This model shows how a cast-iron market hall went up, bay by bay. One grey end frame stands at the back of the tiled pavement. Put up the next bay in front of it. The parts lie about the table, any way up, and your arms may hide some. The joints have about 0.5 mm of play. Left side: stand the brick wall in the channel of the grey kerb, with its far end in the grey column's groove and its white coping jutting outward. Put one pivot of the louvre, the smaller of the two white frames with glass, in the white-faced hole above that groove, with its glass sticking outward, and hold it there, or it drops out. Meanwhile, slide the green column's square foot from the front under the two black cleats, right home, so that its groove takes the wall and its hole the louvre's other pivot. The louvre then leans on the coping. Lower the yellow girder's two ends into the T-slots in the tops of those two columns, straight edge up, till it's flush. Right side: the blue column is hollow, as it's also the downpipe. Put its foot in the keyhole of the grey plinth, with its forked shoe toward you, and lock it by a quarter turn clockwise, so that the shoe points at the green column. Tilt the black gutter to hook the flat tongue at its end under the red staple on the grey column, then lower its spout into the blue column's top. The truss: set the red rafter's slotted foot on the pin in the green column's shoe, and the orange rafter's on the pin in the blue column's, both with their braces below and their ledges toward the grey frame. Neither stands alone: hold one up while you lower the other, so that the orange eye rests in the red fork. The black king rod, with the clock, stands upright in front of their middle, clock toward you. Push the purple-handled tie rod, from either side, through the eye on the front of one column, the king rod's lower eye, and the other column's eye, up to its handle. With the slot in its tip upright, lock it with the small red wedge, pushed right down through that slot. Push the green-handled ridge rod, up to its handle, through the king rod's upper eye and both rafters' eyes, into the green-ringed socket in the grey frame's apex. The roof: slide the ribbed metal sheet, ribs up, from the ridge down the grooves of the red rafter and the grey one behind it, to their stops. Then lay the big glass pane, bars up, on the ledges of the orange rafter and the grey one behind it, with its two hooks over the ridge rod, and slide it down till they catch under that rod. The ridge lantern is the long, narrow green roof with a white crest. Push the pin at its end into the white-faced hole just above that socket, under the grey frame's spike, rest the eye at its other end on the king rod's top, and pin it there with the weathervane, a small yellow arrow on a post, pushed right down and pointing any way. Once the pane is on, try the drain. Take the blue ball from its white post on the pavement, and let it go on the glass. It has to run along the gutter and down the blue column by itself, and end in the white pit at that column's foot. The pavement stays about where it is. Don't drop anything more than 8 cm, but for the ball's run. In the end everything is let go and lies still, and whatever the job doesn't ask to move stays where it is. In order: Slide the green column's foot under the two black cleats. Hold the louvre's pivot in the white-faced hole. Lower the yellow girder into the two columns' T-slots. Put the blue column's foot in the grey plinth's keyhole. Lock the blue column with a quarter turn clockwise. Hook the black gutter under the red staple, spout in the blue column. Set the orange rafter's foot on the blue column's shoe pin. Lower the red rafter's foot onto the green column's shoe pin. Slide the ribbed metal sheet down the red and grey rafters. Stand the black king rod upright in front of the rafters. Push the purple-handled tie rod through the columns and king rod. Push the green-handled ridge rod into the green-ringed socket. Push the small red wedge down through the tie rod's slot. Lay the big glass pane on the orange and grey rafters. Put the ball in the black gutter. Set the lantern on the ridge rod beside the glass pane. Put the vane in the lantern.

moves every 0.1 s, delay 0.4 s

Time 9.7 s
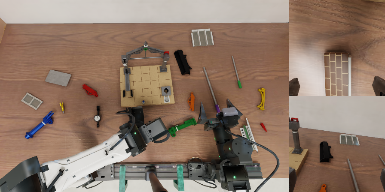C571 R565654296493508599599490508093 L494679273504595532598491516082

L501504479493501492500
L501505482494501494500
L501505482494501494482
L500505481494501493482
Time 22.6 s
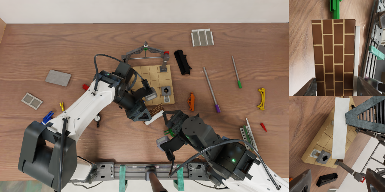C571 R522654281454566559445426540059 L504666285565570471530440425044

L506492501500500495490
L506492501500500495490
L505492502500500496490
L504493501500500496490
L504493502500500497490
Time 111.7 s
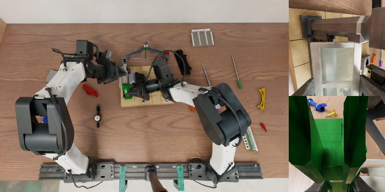C571 R478676313405531491492503600022 L475673332568570521571430506047

R500499502
R500500502
R500499502
R500499502
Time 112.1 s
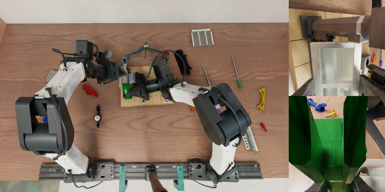C571 R478676313405531491492503600022 L475673332568570521571430505047

R500500502
R500500502
R500500505
R500500508502499500490
R500500508
R500500508503498500490
R500500508503498500490
R500500507503498501490
R500500506504499501490
R500500506504500500490
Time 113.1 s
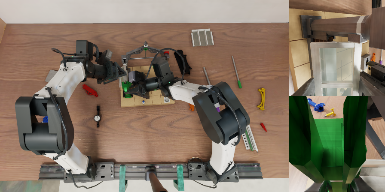C571 R478676315406532490491503600022 L475673332568570521571430505047

R500500506504500500490
R500500506505500500490
R500500506504500500490
R500500506504500500490
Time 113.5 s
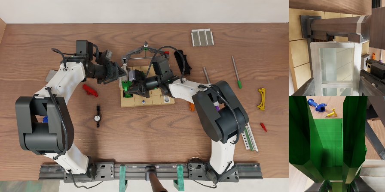C571 R478676316406531489489504599022 L475673332568570521571429506047

R500500506505500500490
R500500506505501500490
R500500506504501500490
R500500506504501500490
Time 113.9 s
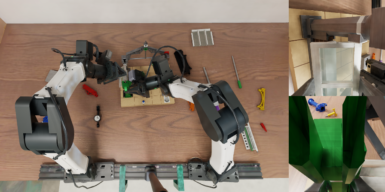C571 R478676316406532488489504599022 L475673332568570521571429506047

R500500506504501500490
R500500506504501500490
R500500506504501501490
R500500506504501500490
R500501505504501500490
R500500505504501500490 L500501500
R500500505504501500490 L499501500500501500490
R500500505504501500490 L500502500501502500490
R500500505504500500490 L501503500502502501490
R500500505504500501490 L499502500
R500500505504500501490 L497502500501501501490
R500500505504500500490 L498501500500500500490
R500500505504501500490 L499499500500500498490
R500500505504501500490 L500500500
R500500505504500500490 L502500500
R500500504504500501490 L502501500499500499490
R500500505504500501490 L501503500500500500490
R500500505504500501490 L499502500500501501490
R500500505504500500490 L497502500501501501490
R500500505504501500490 L498501500501501500490
R500500505504501500490 L499499500502502499490
R500500505504500500490 L500500500501501499490
R500500504504500501490 L502500500
R500500505504500501490 L501500500
R500500505504500500490 L500501500500500500490
R500500505504501500490
R500500505504501500490
R500500504504500500490
R500500504504500501490
R500500505504500501490
R500500505504500500490
R500500505504501500490
R500500505504501500490
R500500505504500500490
R500500505504500501490
R500500505504500501490
R500500505504500500490
R500500505504501500490
R500500505504501500490 L500501500500500500520
R500500505504500500490 L500501500500500500520
R500500504504500500490 L500501499500500500517
R500500505504500501490 L502500494497501499500
R500500505504500501490 L503499493497501498500
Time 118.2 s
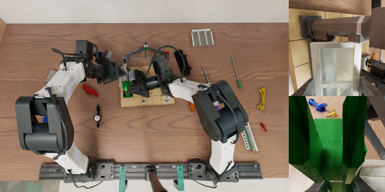C571 R478676316406531488489504599022 L475673332568570521571429505048

R500500505504500500490 L503499494498501498500
R500500505504501500490 L503498494498501498500
R500500505504501500490 L503498493498501498500
R500500505504500500490 L503498494498501498500
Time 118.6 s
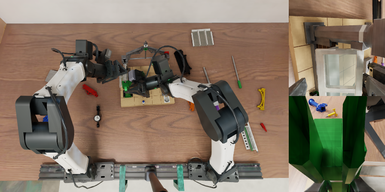C571 R478676316406531488489504599022 L474674333567571523572430505066

R500500504504500500490 L503499493498501498500
R500500505504500501490 L504498494498502498500
R500500505504500500490 L504498493498502498500
R500500505504501500490 L504498493498502498500
R500500505504501500490 L504498494498502498500
R500500504504500500490 L504498494498502498500
R500500504504500500490 L504498494498502498500
R500500505504501500490 L504498494498502498500
R500500505504501500490 L504497494
R500500505504500500490 L504497496
R500500505504500500490 L504497496
R500500505504501500490 L504496496
R500500505504501500490 L504496496
R500500504504501500490 L504497497
R500500504504501500490 L504497496
R500500505504501500490 L504497496
R500500505504501500490 L504496496
R500500504504501500490 L504497496
R500500504504501500490 L504497496
R500500503503500500490 L504497496
R500500501501500500490 L504497496
R500500501501500500530 L504496496
R500500502501500500530 L504496497
R500501501501500500522 L504496498
R500504493497499500500 L504496499
R498505490496498500500 L503496499
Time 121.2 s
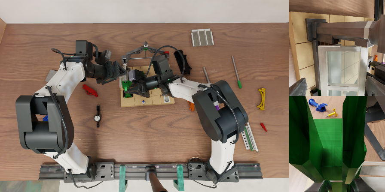C571 R478676316406532489489503599028 L474674332567571521572430506066

R499505489495498500500 L503496499
R499505489495498500500 L504496499
R499505489495498500500 L503496499
R499505489495498500500 L503496499
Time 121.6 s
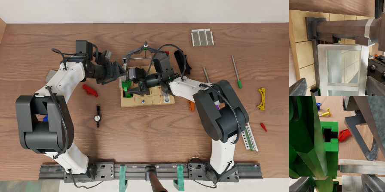C571 R479675319406532492491498600050 L474674332567571521572430506066

R499505489495498500500 L503496499
R499505489495498500500 L503496499
R499505489495498500500 L503496499
R499505490495498500500 L503496499
R500505491495498500500 L502497500
R501505492495499500500 L502497500
R501505491495498500500 L501498500
R501505492495498500500 L501498500
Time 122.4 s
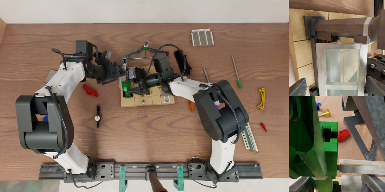C571 R479675319405532492491498600050 L474674332568570521571430505066

R501505492495498500500 L501498501
R501505492495498500500 L501498500
R501505492495498499500 L501498500
R501505492496499499500
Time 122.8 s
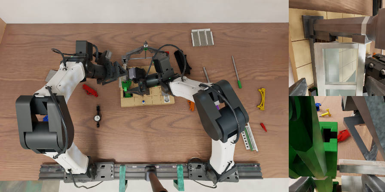C571 R479675319405532492491498600050 L474674332568570520571429505066

R501504492496499500500 L501498500
R501504492496499500500 L501498500
R501505492495499499500 L501498500
R501505492495498499500 L501498500
R501504492496498499500
R504503492496498499500 L499496500
R507501493496498500500 L496493499
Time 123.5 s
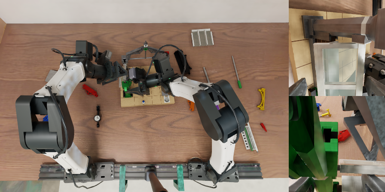C571 R479675319405531492491498600050 L474674332569570520571429505066

R514498494496498500500 L491488498
R519496494496498500500 L485483498
R525491496 L481477498503499501500
R526485496 L480473499505499501500
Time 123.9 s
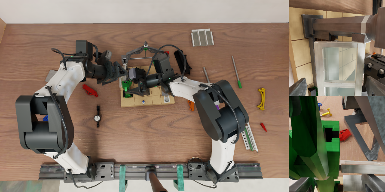C571 R479675318406532491491500600050 L474673331569570519570429506066

R519482495 L486476500506500501500
R518477494502497502500 L484475499506501501500
R520475492 L482474496504501500500
R518473496502498502500 L481474497505500500500
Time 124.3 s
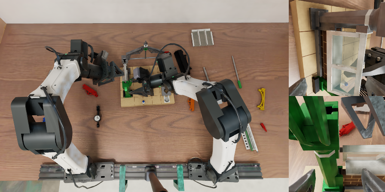C571 R485676319406533490491506599050 L469670329568571518570430509066

R514469500505498503500 L485475500507500501500
R507474500505498503500 L492482500506501501500
R503479501505498503500 L496488500504501500500
R501482500504499503500 L497492500503500500500
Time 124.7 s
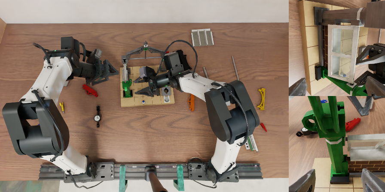C571 R491673317407534488491509599050 L464664328568571518570430510066

R501484500503499502500 L498493500
R502484500503499502500 L498493500
R502484500503499502500 L498493500
R501484500502499502500 L498493500
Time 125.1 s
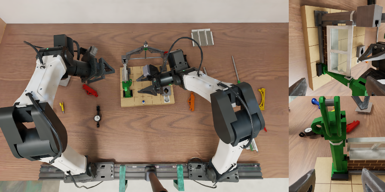C571 R493671317406533488489507599050 L462662328568570519571429507066

R501484500 L498493500
R501484500 L498493500
R502484500 L498494500
R502485500 L499496500
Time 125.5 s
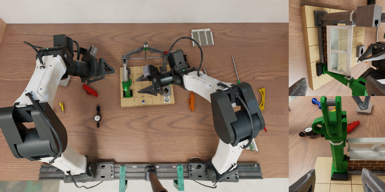C571 R493671317406533488489506599050 L462662328568570519571429507066

R501485500502500502500
R501484501502500502500
R502485500
R502485500
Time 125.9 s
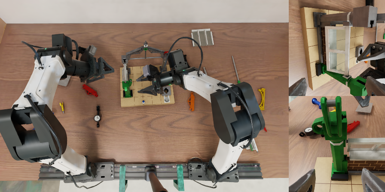C571 R493670317406533487489506599050 L462660328568570521571429506066

R501485500
R501485500
R506487493501501499500
R511489485500502496500
R518495473497503492500
R523504465496504488500
R524509466496504487500
R520508464497505484500
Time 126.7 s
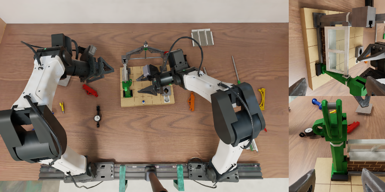C571 R493669316407534488489506599050 L462660328568570521571429506066

R516506462497506481500
R510500463498509478500
R503496465498512477500
R503495469497517478500
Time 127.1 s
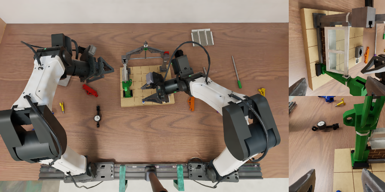C571 R499670305411544488494513599050 L462660328568570521571429506066

R508496471496521478500
R514498474496525480500
R516497477498527482500
R514503488497529483500
